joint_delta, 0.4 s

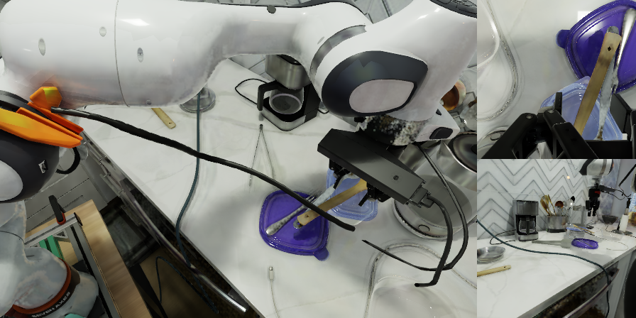R joints -15 23 -16 -76 5 98 -39, 595 -314 188, -3 -3 -100, -14 99 -2, 51. Camera 237 -420 654, 38 51 -77, 80 -60 0

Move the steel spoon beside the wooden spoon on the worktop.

R504652508666549488657486
